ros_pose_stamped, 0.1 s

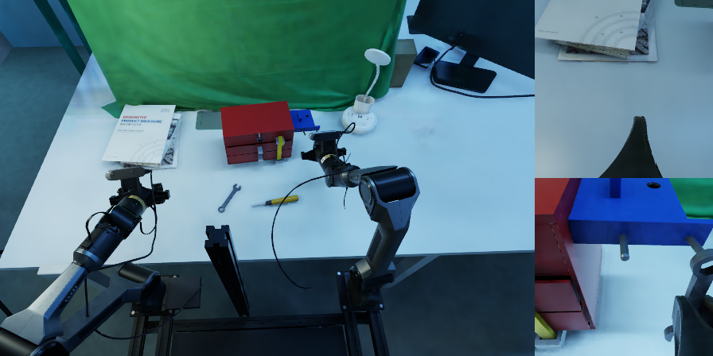R 451 -212 104, 88 10 -46, 11 -99 0, 10. L 233 299 190, 76 9 -65, 12 -99 -1, 59. Camera -199 -25 914, 54 -1 -84, -2 -100 0
right_pose: {position: {x: 0.4509, y: -0.2123, z: 0.1037}, orientation: {x: -0.852, y: -0.046, z: -0.520, w: 0.028}}
right_gripper: {position: 0.0098}
left_pose: {position: {x: 0.2326, y: 0.2987, z: 0.1897}, orientation: {x: -0.906, y: -0.051, z: -0.420, w: 0.027}}
left_gripper: {position: 0.0594}

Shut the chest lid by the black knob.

right_pose: {position: {x: 0.4509, y: -0.2129, z: 0.1039}, orientation: {x: -0.853, y: -0.049, z: -0.519, w: 0.027}}
right_gripper: {position: 0.0000}
left_pose: {position: {x: 0.2322, y: 0.2990, z: 0.1920}, orientation: {x: -0.905, y: -0.051, z: -0.421, w: 0.028}}
left_gripper: {position: 0.0603}
